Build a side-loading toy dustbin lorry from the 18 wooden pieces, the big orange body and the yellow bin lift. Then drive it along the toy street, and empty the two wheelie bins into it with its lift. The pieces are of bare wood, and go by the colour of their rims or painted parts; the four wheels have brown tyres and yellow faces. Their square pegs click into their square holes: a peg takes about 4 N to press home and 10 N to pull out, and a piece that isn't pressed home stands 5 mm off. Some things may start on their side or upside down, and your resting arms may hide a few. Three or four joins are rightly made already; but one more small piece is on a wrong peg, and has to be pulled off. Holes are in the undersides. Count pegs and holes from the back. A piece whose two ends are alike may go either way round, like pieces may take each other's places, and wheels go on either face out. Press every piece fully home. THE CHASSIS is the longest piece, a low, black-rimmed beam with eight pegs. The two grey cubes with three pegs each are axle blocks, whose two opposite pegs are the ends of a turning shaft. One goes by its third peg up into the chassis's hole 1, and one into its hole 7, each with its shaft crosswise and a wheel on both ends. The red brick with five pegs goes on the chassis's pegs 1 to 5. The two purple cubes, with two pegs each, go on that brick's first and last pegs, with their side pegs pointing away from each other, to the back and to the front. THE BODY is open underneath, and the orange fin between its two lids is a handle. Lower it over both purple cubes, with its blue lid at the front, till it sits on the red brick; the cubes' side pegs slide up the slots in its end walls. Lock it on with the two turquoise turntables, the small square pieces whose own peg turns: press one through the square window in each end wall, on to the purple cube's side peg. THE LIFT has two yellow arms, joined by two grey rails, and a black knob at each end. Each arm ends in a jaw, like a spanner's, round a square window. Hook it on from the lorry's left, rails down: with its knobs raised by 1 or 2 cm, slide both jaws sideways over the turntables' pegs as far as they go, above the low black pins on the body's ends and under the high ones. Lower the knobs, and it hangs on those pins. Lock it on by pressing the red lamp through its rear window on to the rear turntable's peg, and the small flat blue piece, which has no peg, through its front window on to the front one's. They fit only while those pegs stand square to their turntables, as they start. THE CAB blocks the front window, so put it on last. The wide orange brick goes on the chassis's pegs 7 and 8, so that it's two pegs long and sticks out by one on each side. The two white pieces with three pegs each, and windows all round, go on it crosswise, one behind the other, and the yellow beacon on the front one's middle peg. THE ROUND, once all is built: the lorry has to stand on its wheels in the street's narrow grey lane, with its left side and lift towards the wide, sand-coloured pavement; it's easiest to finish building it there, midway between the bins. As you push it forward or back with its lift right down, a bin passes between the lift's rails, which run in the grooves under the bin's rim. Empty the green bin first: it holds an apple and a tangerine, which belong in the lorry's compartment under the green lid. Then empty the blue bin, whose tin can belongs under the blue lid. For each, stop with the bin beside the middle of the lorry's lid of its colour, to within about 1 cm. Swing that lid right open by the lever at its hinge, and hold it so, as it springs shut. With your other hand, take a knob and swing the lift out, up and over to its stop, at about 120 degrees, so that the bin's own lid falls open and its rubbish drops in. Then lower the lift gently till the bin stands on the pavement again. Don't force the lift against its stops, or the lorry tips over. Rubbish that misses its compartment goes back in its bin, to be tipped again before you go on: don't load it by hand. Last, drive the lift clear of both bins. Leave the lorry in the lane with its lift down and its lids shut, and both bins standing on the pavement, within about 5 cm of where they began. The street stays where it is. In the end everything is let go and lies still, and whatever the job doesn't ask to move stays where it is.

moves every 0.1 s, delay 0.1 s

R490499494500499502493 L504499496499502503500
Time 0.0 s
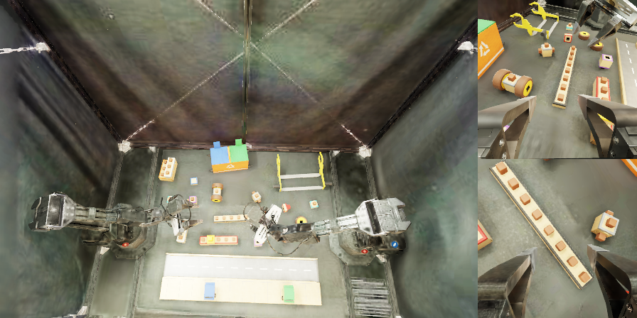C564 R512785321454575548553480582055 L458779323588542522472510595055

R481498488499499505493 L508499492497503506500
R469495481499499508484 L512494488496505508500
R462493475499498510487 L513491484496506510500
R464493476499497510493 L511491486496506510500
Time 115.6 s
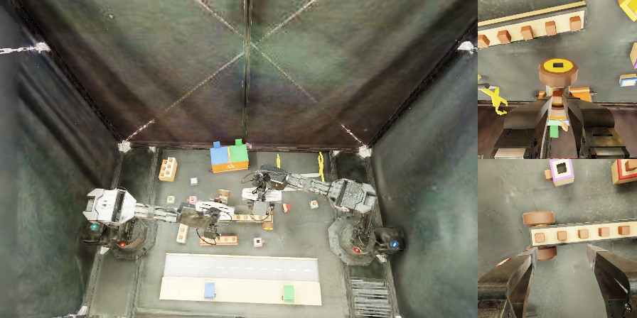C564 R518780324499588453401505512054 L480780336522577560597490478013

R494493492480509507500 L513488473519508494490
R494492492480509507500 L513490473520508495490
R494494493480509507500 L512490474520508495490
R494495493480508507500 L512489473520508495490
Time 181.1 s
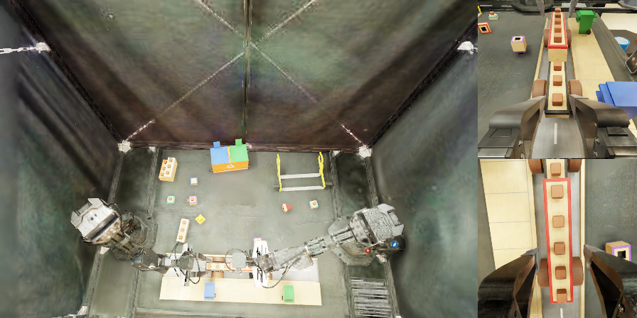C564 R506777273465594502503499600046 L470791273590544498502502600031

R480486525500498504500 L497503498
R474491535500499504500 L497503498
R479494526500500503500 L497504498
R481500524500499503500 L497503498
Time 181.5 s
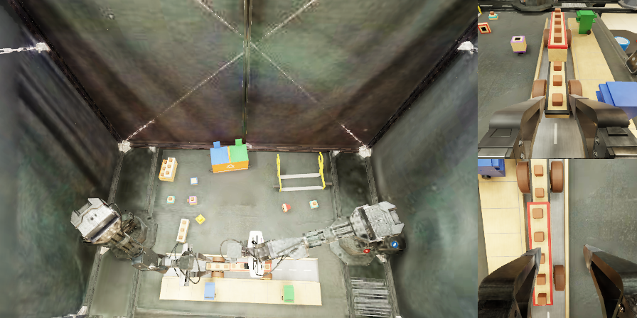C564 R500772283461592501502499600046 L470791273590544498502502600031

R478500525499498504500 L497504499
R474500531499499505500 L497504498
R479500528500500504500 L496504498
R479502526500499503500 L496504498
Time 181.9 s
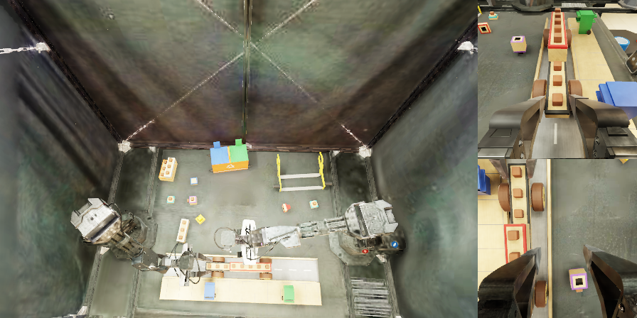C564 R493772292457590500500500600046 L470791273590544498502502600031

R476500527500499504500 L497503498
R474500532499499504500 L496504498
R480501528499500503500 L497504498
R479499527499500504500 L497504498
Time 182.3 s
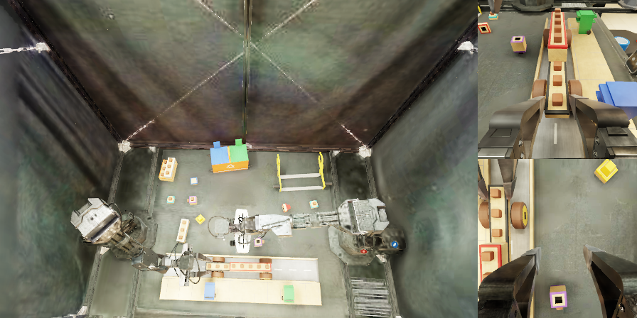C564 R486772302453588499498500600046 L470791273590544498502502600031

R477501527499499505500 L497504498
R473500532499498505500 L497503499
R479500527499500504500 L497503499
R479498527499500504500 L497503498
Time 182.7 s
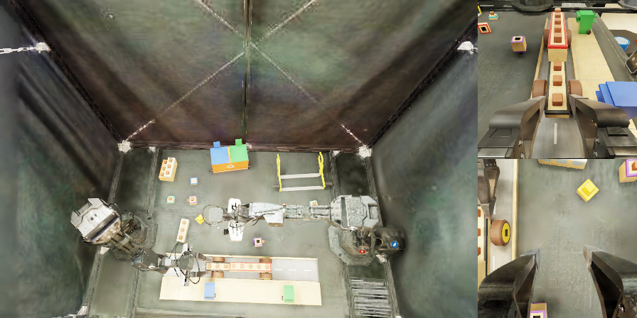C564 R479773312449586498497500600046 L470791273590544498502502600031

R477499528500499505500 L497504498
R474498531500498505500 L497503498
R480498527499499504500 L497503499
R480497528499500504500 L497503499
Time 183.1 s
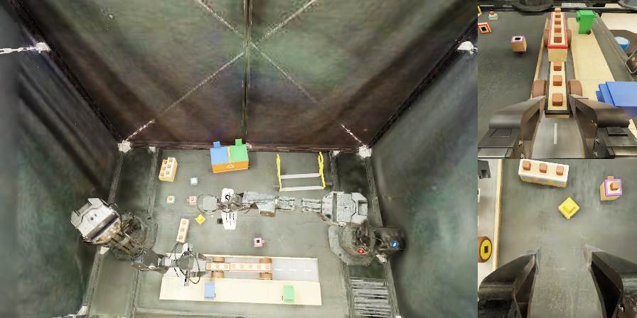C564 R471772321445583497495500600046 L470791273590544498502502600031

R477495528499499505500 L497504499
R474496532499499505500 L497503499
R481498526499499504500 L496504498
R481498526499499504505 L497503498
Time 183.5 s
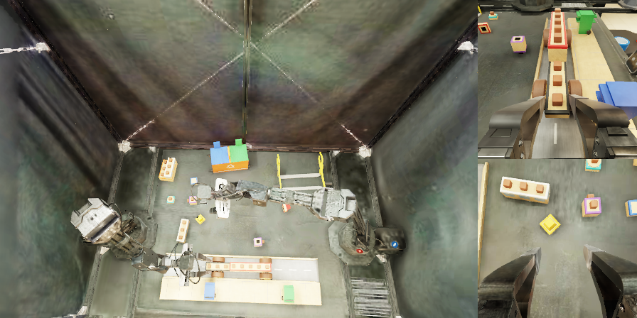C564 R464773331441581496493500600046 L470791273590544498502502600031

R477498527499499505505 L497503498
R474499532499499506500 L497504499
R482499527500500504500 L497504498
R488511519500500503500 L497504498
